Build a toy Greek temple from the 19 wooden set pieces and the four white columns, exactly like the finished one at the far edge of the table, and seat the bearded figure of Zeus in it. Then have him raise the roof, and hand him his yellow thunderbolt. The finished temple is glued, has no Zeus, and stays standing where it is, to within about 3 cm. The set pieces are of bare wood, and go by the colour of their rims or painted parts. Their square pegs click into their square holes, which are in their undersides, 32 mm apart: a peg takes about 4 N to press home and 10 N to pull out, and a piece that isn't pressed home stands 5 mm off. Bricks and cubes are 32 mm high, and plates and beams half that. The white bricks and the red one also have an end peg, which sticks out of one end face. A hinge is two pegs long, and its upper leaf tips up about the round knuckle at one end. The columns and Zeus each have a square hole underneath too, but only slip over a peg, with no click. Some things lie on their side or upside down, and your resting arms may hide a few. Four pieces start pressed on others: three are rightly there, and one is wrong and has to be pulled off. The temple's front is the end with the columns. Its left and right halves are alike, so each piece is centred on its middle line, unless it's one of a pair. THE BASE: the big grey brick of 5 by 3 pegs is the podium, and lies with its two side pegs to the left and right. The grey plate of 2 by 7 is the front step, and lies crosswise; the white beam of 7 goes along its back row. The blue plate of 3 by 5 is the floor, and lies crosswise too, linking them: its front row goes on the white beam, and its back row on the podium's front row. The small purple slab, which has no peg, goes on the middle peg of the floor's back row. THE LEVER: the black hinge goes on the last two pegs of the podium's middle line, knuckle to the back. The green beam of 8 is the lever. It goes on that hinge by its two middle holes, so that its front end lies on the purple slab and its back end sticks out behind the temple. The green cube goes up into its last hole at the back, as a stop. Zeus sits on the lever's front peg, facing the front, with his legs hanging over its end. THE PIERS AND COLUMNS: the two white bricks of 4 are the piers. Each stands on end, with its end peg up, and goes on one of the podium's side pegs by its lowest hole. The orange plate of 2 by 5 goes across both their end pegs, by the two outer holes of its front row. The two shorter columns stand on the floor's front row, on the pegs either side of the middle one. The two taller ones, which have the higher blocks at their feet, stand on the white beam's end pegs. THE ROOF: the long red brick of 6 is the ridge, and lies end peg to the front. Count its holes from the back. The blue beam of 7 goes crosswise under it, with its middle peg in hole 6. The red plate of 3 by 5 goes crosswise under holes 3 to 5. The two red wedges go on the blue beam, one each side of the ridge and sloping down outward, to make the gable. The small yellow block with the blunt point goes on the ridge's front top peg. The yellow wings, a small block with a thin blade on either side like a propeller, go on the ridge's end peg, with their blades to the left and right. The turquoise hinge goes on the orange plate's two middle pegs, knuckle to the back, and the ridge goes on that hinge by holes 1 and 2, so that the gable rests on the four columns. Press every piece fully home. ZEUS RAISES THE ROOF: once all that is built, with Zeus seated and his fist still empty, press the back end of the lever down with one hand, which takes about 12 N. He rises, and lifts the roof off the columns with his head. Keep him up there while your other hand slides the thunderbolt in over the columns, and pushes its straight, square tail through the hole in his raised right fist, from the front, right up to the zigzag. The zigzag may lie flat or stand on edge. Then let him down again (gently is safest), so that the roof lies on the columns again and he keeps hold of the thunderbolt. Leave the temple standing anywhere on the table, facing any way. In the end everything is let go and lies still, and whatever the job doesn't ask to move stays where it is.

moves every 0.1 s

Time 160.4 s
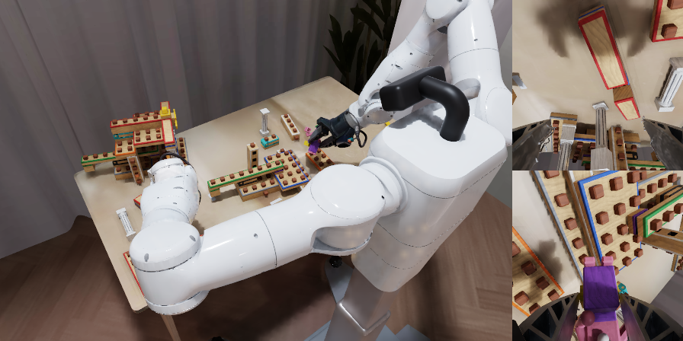C545 R548710489443580518418443490036e616584467 L439708427474583549411499455086e471623324

R492498497507483498490 L490503490502499500500
R491498496507483498490 L489502491503499501500
R492498496507483498490 L489503490
R492498496507483498490 L490503490501499501500
R492499496507483499490 L489503490502499501500
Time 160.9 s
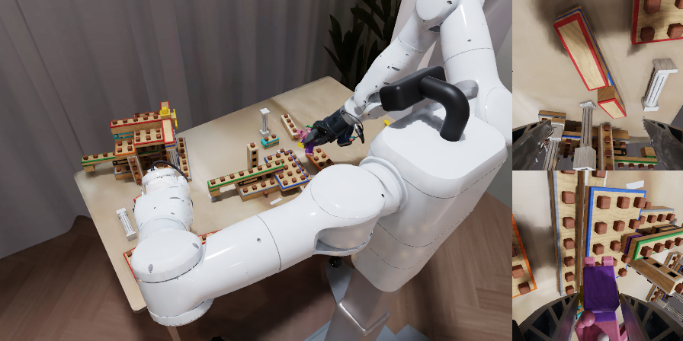C545 R543708486440579510425449457036e609582465 L433709422472580552411499454086e472623320

R492499496508482499490 L489504490502499501500
R493499497508483499490 L488503490502499501500
R491498497508483500490 L489503490502499501500
R491498497508483501490 L489503490502499501500
R491499497508483501490e493502500 L490504490
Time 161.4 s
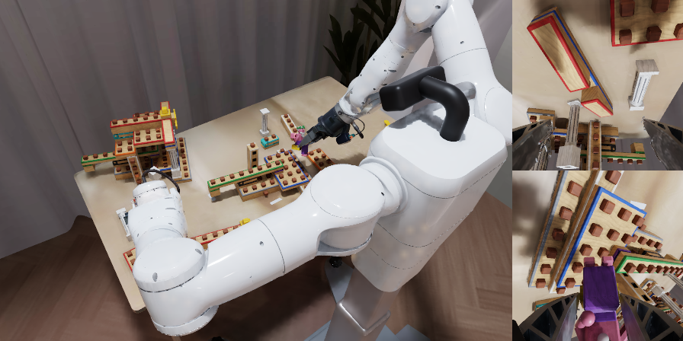C545 R538707484438578502442456431036e603582463 L428709419470578555412499453086e474623317

R492499497508483501490e493503500 L489504490502499501500
R489498495508483501490 L488504491
R489498495508483501490 L489505490501499500500
R490498495508483502490 L488503491502498501500
R490499496508483503490 L489504490
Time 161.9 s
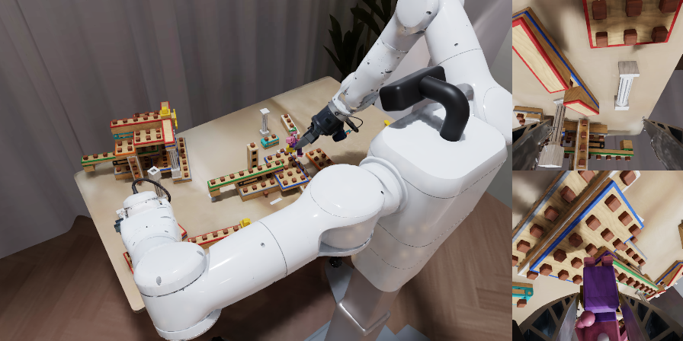C545 R533706481436577493469466411036e598583462 L422710415468575558412499452086e475624315

R490499496508483503490 L489505490501499501500
R490499496508484503490 L488504491502499501500
R490500496508484503490 L490507492
R490500495509483503490 L491509495501499501500
R489501495509483504490 L493510498
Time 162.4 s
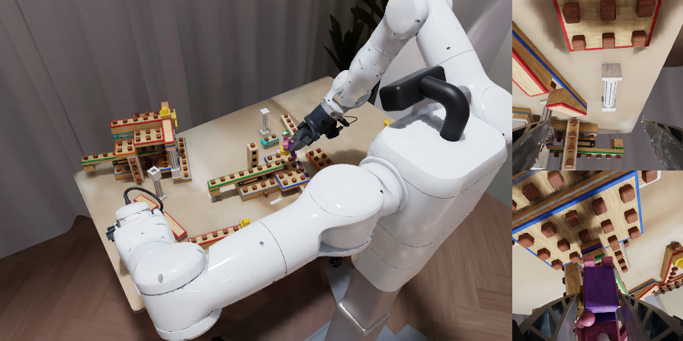C545 R526705477435574483504481402036e592586461 L416713411465573559413499450086e474624316

R488501495508484504490e493507501 L494511498501500500500
R489504495508484504490e493510502 L494511498
R487504495508485506490 L494512497501499500500
R493504497505491503490 L496508499
R498507499503495501490 L498506499
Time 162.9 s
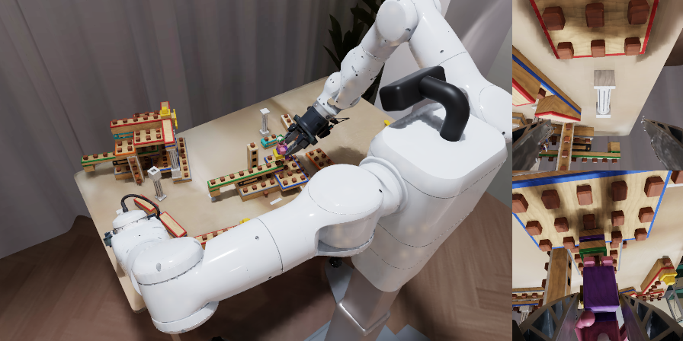C545 R522706475434572476528494404036e588590462 L414717411465571561413499450086e473625319

R499508501503496502490 L498504500
R501509501502496501490 L499505499
R502509501502496501490 L499505499
R501508501502496501490 L499505499501500500500
R501509500502496501490 L498504499
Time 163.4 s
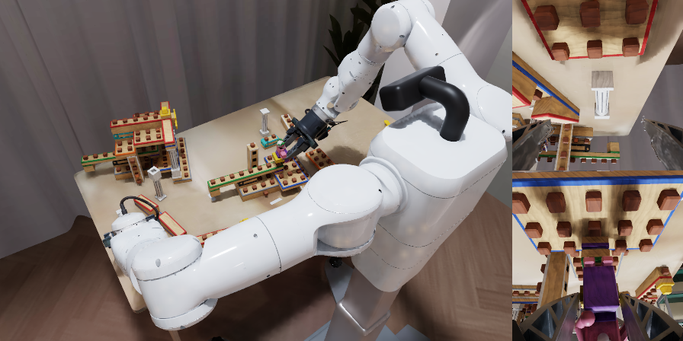C545 R522710475434571474535499407036e586593463 L413719411465571561413500450086e473625320

R500506501502497501490 L499504499
R501504501
hold
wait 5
R501503501498501498490
R501506501497502498490
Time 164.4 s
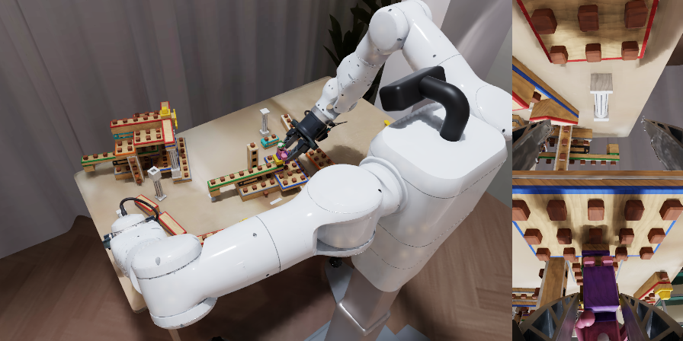C545 R522712475435571473537499407036e585595463 L412719411465571561413500450086e472625320

R500506501497502498490
R499506500
R498506500
R499505500
R500503500
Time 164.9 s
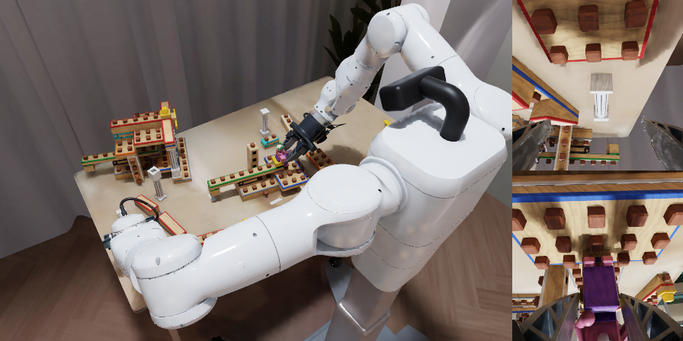C545 R522714475436571473535496407036e585598464 L412719411465571561413500450086e472625320

R501502500
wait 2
R501503500
R500505501
R501506500
R502505500
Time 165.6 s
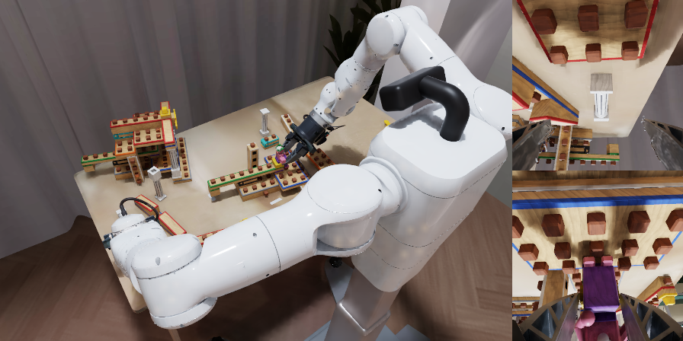C545 R522716475436572473535496406036e585599465 L412719411465571561413500450086e472625320

R502504500
R500500500
hold
R500499500
hold
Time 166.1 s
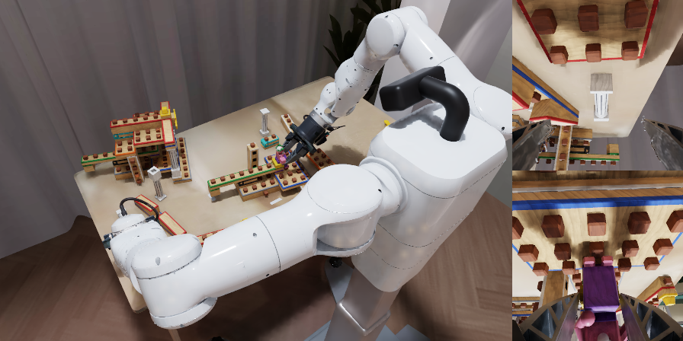C545 R522716475436571473535496406036e585599465 L412719411465571561413500450086e472625320

L500500500500500500465
L500500500500500500465
L500500500500500500479
hold
hold
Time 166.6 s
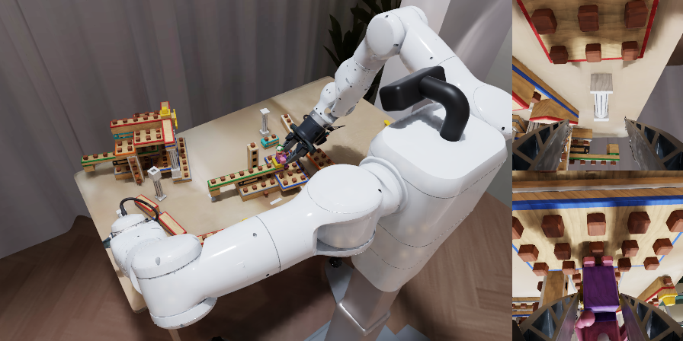C545 R522716475436572473535496406036e585599465 L412719411465571561413500450052e472626321

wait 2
L496512502
L493522504499499500500
L495519502
L496514502
L496513503
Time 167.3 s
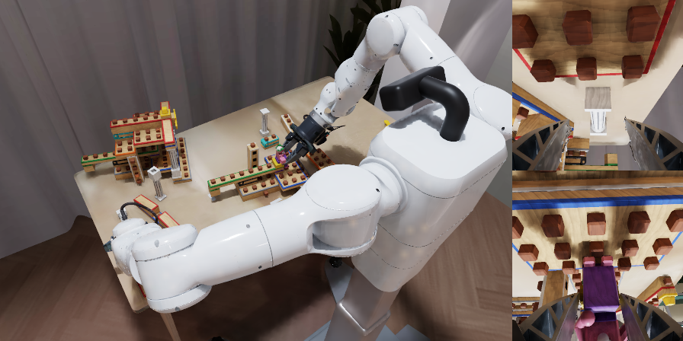C545 R522716475436572473535496406036e585599465 L410727413464571561414500449052e470628327

L498513504
L498508502
L498507501
L498507502
L499507502
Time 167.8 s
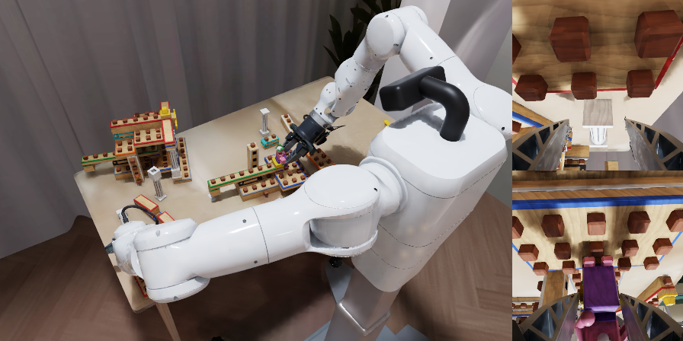C545 R522716475436572473535496406036e585599465 L409731414464571560414500449052e469630332

L499506502
L498507502
L498507502
L499504501
hold
